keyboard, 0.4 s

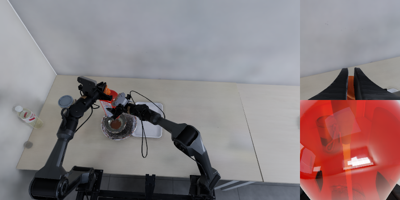R -201 843 514, -81 38 44, 48 1 88, 71. L -217 672 518, 34 29 89, 93 1 -36, 9. Camera 1055, 1 84 54, 100 -1 0

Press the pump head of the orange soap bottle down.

R> f2 w1 x39 L> r1
